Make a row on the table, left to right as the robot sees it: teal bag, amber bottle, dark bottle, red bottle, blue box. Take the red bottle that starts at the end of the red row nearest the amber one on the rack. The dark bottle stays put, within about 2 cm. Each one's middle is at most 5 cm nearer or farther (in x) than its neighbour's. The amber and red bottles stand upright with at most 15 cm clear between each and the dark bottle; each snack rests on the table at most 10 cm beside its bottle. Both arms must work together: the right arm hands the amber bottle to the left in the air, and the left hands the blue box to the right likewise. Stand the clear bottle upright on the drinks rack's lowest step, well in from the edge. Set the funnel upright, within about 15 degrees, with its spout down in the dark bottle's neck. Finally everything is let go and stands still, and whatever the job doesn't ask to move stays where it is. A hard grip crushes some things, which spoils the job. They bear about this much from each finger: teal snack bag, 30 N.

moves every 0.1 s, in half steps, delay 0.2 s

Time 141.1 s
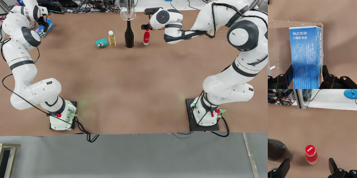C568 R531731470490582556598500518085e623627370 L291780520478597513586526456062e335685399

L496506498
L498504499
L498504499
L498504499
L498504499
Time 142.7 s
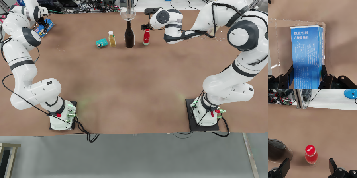C568 R531731470490582556598500518085e623627370 L290780520475596513586528456057e336685399

L501504498498500499460
L501504498
L501504498
L499500497
L496496495
L494492494
L490488493
L490488493
L490488493
L490488493
L490488493
L490490493
L490490493
L490488493
L490488493
L490488493
L490488493
L490488493
L490488493
L490488493
L493488492500500500490
L494488490501500503490
L496488491
L497488489502500505490
L497488489
L497488489
L496486491
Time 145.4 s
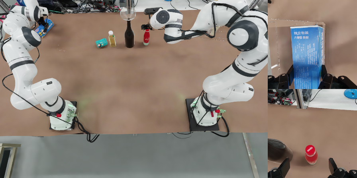C568 R531731470490582556598500518085e623627370 L290780520475596513586528457057e336684399

L496482491
L497480492
L502478496
L504480502
L506480506
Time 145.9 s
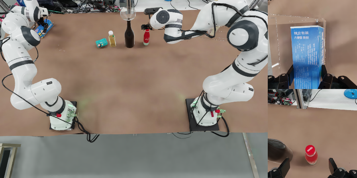C568 R531731470490582556598500518085e623627370 L289780518473596512585529457057e336682398

L507480508
L506480510
L506480510
L506480510
L506480510
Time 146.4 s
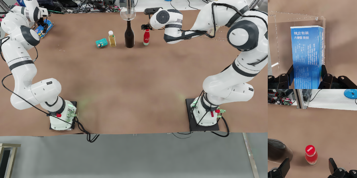C568 R531731470490582556598500518085e623627370 L289779517473596512585529457057e336681398

L504484509
L503490506
L503498504
hold
L500504500
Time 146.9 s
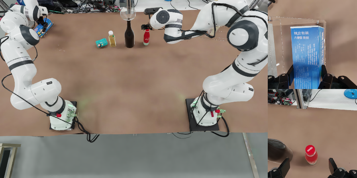C568 R531731470490582556598500518085e623627370 L290777519473595513585530457057e336680398

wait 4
R500500496 L497496501
R501500494 L496490500
R501498489 L492478498
R500498487 L488468496
R503498481 L489458492
R505498478501498498500 L491452486
R507500470 L497446476
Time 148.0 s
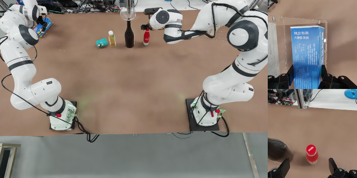C568 R530731470489582556598501518085e622627369 L288773519473595515585531458057e335677397

R509500462 L503442468
R508500455500498500500 L514436456
R509498448 L524432447
R510496442501496503500 L537428438
R512496439 L544428433
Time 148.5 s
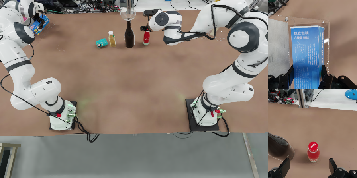C568 R529730465489582556598499520085e621625366 L288764516473595515585531457057e335669393

R513496437501496503500 L558436429498494499490
R515496438 L567446425498492499490
R515496447 L561460432498492499490
R516494452502498501500 L565470433498490499490
R515494454502496501500 L569478434498488499490
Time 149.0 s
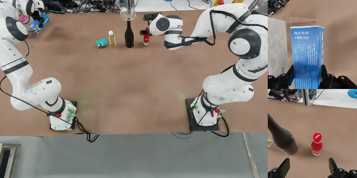C568 R528730456487582556598500522085e619622357 L299754507473595513585530458057e338654386

R515496454 L572482436500486500490
R514496453500494500500 L578482437500486500490
R514494453501494498500 L580480438502484501490
R511494454503494499500 L578478442501484503490
R509492453503494499500 L578476442501484503490
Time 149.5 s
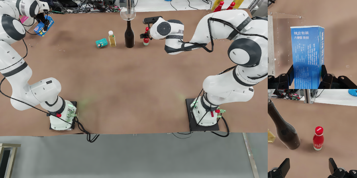C568 R528729448486582556597500523085e616620347 L313752497474596511589528463057e344643380

R509492453504494502500 L577474444501484503490
R509492453504494502500 L576474445503486504490
R512490456504494502500 L576474445504486502490
R512490456504494502500 L575474447504484502490
R511490458504494502500 L575474449502484501490
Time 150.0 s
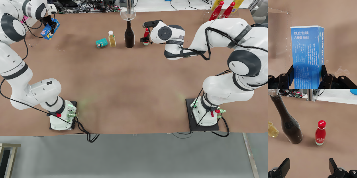C568 R528729439485581556597500525085e613619336 L330750486473596508591528471057e351635373

R509490457504494502500 L576474450502484501490
R509490457504494502500 L579474449502484501490
R509490457504494502500 L579474449502484501490
R509490457504492502500 L580474447500484500490
R509490457503492504500 L580472447500482500490
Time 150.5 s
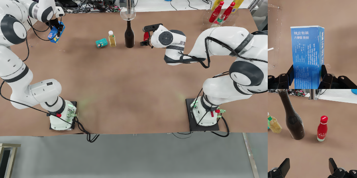C568 R528728432485581557596499527085e613619328 L344749478472596507593529477057e357630368

R509492462501494503500 L575472449498482499490
R510492472501494503500 L555472461498486499490
R509494475 L547474466498488499490
R509494480 L540474471498488499490
R509496480 L538476475499488497490
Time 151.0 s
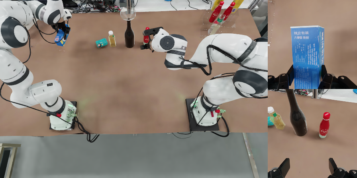C568 R527727425483581557596499529085e615620321 L357747470471595506594530483057e362626362

R508496481 L536476478499488497490
R508496484 L532476483498490499490
R509496487 L528478485498490499490
R510498489502496501500 L526478489498490499490
R509498491 L526478489497492496490
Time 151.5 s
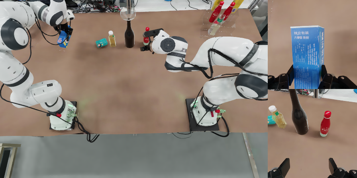C568 R527726423483580557595500530085e616620319 L362747466470595505594530486057e364625360

R509498491 L525478491497492496490
R507498490 L523478490497492496490
R506498492 L519478494498492499490
R508498493 L515478497498494499490
R509500496 L512478499498494499490
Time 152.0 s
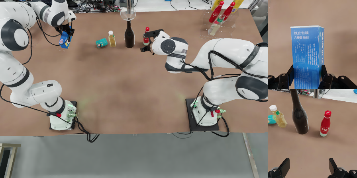C568 R527726421483580557595499530085e616620317 L365747464471596504595530488057e365624359

R508500497 L509478500
R508500497 L508478502498494499490
R508500497 L508480502
R505498498 L507480504
R504498497 L505484507
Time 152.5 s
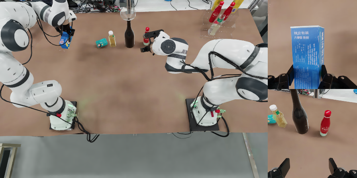C568 R528726421483580557595499530085e616620316 L366746463471596503595530489057e366624358

L501492507
L499498506
L497504505
L498506504
L501506503
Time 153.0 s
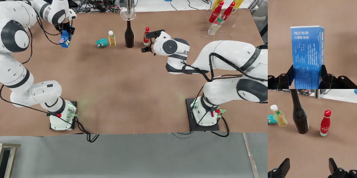C568 R528726421481580557595499531085e616620315 L366743464471596503595530491057e366624357

L503506504
L503506504
L503506504
L501504503
hold
hold
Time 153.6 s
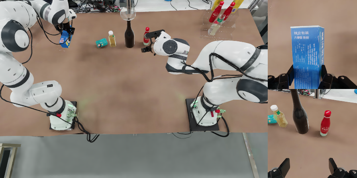C568 R528726421481580557595499531085e617620315 L366744464471596503595529491057e366624358

hold
R497500489499498502500 L525496486500498500490
R497498476 L552494471500494500490
R498498465500496500500 L573492457500490500490
R499496459 L584488445502486501490
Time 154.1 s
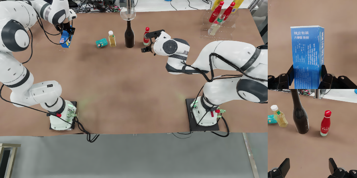C568 R528726420481580557595500532085e617620314 L369744464471596502595529491057e367624358

R502494458503496499500 L583484437502484501490
R505492460 L577480432504484502490
R507492461504498497500 L573480430503484504490
R504492462504498497500 L570480428503484504490
R504494462 L569482430503484504490
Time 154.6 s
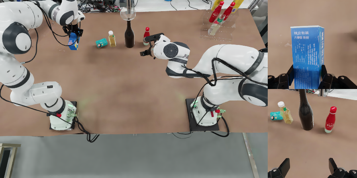C568 R526726412478580555594502535085e620621311 L386743456473596500596527497057e370623355

R502494462504498497500 L568484432504482502490
R501496464 L569484434504482502490
R500496466505498496500 L566486435503482504490
R494496468 L568486436504482505490
R490498468505500496500 L571486438504482505490
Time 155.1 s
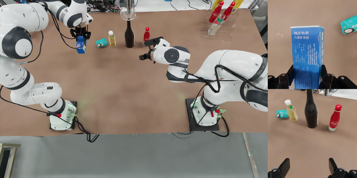C568 R523725404475579555592502539085e622622307 L404741445473596496596527505057e374622351

R485500469504500497500 L571486443505482503490
R480500474 L572486445505482503490
R474500477504502497500 L574484451504482502490
R468498483 L573484455504482502490
R463498492503502499500 L578484460504482502490
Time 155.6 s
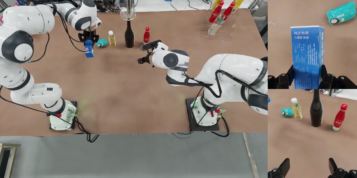C568 R519725398473579555590501543085e622622305 L419740436473596495595527513057e378622350

R461498502 L582486464504482502490
R459500505501502498500 L583492467502482501490
R457502509 L588496470502482501490
R455504508 L591498473500482500490
R457506509501502498500 L591500478499482502490
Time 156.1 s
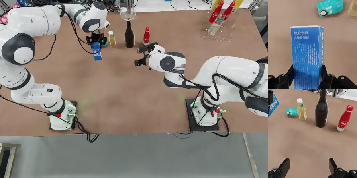C568 R514725397472578556590501544085e619623305 L433738429473596494594527520057e380622350

R457506509 L593500482499482502490
R460504508501502498500 L595500487502482501490
R461502509 L595502491502482501490
R463502510501502498500 L594502498504482502490
R466502509e479494536 L594502502503482504490
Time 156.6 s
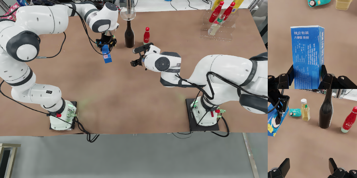C568 R508726397471578556589501545085e615623308 L451737423475596491592527527057e384626357

R469502508e480494537 L595502505503484504490
R469500506499502497500 L596502506503484504490
R471500507 L596504508504484502490
R475500509 L587504510505484503490
R479500509 L568504513505486503490
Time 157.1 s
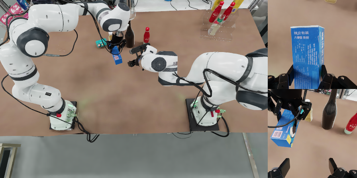C568 R503726397471578556589500547085e612622311 L469737420476596488590527534057e390632366

R482500509 L555502516505488503490
R485498508 L545500517505488503490
R486498509 L538498518505490503490
R486496509 L533498515507492504490
R488496510 L528500515507492504490
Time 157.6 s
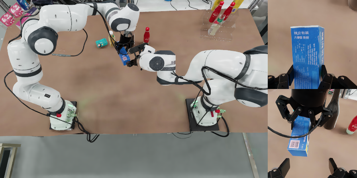C568 R501727397470578555588501547085e611622313 L480738419477596486588527539057e396638371

R488496510 L524500515507492504490
R491498509 L514500516507494504490
R491498509 L513498518507494504490
R491498509503504499500 L513498518507494504490
R489496508 L516498517507494504490
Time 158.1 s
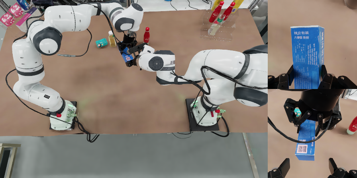C568 R501727397470578555588500547085e611622314 L485738419476596485587528541057e400641373

R489496508 L514498516507494504490
R493498505 L508500515507494504490
R495498504 L503500515508494502490
L500500518508496502490
L498498517508496502490
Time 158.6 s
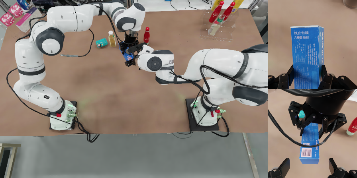C568 R499726398471578556589500546085e610622314 L487738418476596484587528542057e401642374

L498498517508496502490
L500498513506496501490
L500500509
L502500505
hold
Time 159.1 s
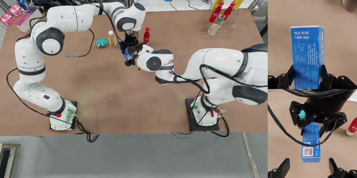C568 R499726398472578556589500545085e610622315 L487737420476596487586528544057e401642374

hold
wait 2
R498506504
R497512510499498502500
R491528525
R486542535497498505500
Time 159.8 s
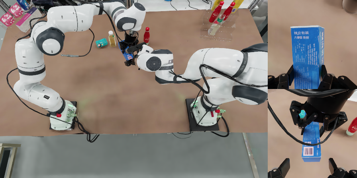C568 R499727398472578557589499545085e608622316 L487737421476596487585527544057e401643374

R484534530496498507500
R482534529496496507500
R479530523496496507500
R478530520497496505500
R481522515499496506500
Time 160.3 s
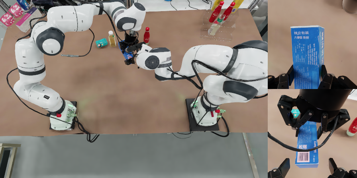C568 R498734405472578556589500545085e602623320 L487737421476596487585527544057e401643374

R484518514
R485516512
R486516513
R488516514
R489512512
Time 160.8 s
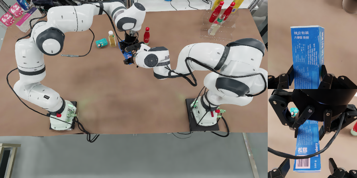C568 R496738407470579554589502545085e598625323 L487737421476596487585527544057e401643374

R489512512
R489512512
R487512511
R490510511
R491506509
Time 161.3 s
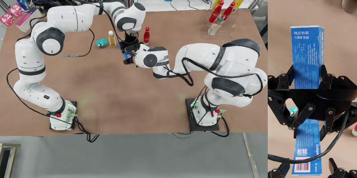C568 R495740409470579554589502546085e595626323 L487737421476596487585527544057e401643374

R492504507
R491502504
R491502504503500504460
R494502503502500501460
R496502503502500501460
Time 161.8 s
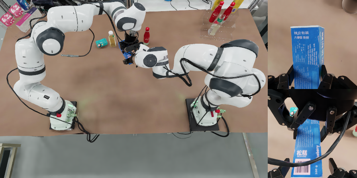C568 R495741409469578555589502546083e594627323 L487737421476596487585527544057e401643374

R496500503502500501460
R499498502500500500460
R500498500500500500460
R500498500500500500460
R500498500500500500460
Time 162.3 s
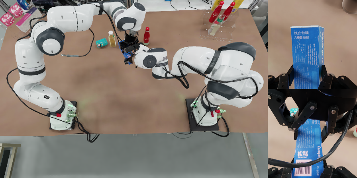C568 R494741410469577555589502546054e592628321 L487737421476596487585527544057e401643374

hold
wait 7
L501500498500502500523
L501500498500502500523
L501500498500502500523
L498500499500500500516
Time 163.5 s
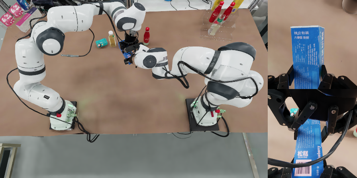C568 R494741410469577555589503546054e592628321 L487737421476596487585527544064e402643374

L496500503499500502507
L494500503
L494500503
L494500503
L494500503
L495500502
L495500502
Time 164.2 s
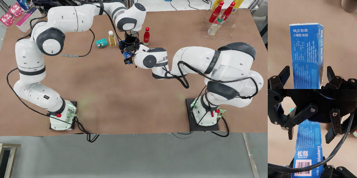C568 R494741410469577556589503546054e592628321 L487737421476596488586527544080e402643374

hold
R504510497 L497496501
R506518494498504499490 L499492502500500500500
R516538491499510497490 L503482504502502496500
R528558490499514497490 L503474506
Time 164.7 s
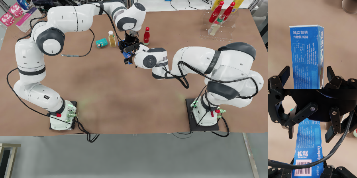C568 R494741410469577556589502546054e591628320 L487737421476596488586527544080e402643374

R555564502499520497490 L504464509504502493500
R575562517501524498490 L504456509505502491500
R585552527502526501490 L501452507505502491500
R590542532501524503490 L494450503506504489500
R594536532501524503490 L486450501505504487500
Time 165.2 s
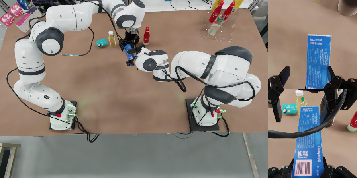C568 R502749411477578558593500537054e589630317 L488732424479597490587524543080e400641373

R597536531501524503490 L479450498505504487500
R578530523500520504490 L479464493505502487500
R577530521500520504490 L465472488505502487500
R581532522501520503490 L455478483505502487500
R592534528501522503490 L444480482507504486500
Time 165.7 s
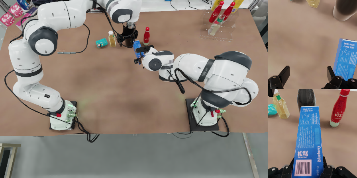C568 R517753417484578561597500526054e587632314 L486723426484598492589518542080e396636369

R579530521501520503490 L449486482507502488500
R582532525501520503490 L442484481508502489500
R584534529501520503490 L441484478510502489500
R593536533501522503490 L437484478511502488500
R582532530501520503490 L445486480510502489500
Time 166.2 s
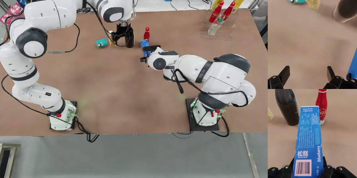C568 R530757421491578562599499515054e585634313 L478719426491599494591511540080e389629361

R580534538501520503490 L441486483513502493500
R575538546501518503490 L440484484514502494500
R579544555501520503490 L438484485515504492500
R568542547499516502490 L446488487514502494500
R557544555499514502490 L444486491518502496500
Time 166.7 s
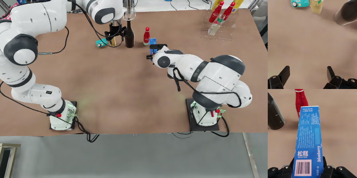C568 R544761429498578563600499504054e581637315 L470715425495600499593505537080e384623349

R543546564499512502490 L443486492521502500500
R537550576499512502490 L443486492522504501500
R525542568501510503490 L450490492521502500500
R513542575502506501490 L454490494521502500500
R501542580 L457492495520502501500
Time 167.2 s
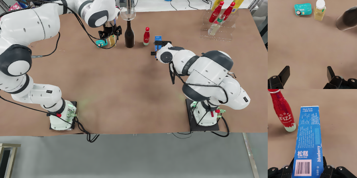C568 R553767441503578562600499497054e573642324 L462711425494599509594503534080e382619337

R494546588 L456492497520502501500
R496540577 L465496497518502500500
R496540577 L464496499518502500500
R493540573 L466496500518502500500
R491540568 L468498501515500501500
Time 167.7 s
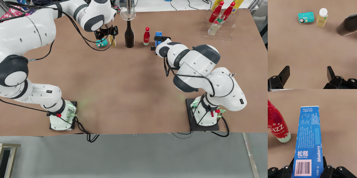C568 R553771455504577563600499495054e568648336 L456709425492598518595502531080e381618327

R492536562 L470498500515500501500
R494538546 L474500502515500501500
R494540533 L476500503513500500500
R494540524 L478502504513500500500
R495538518 L478502504513500500500
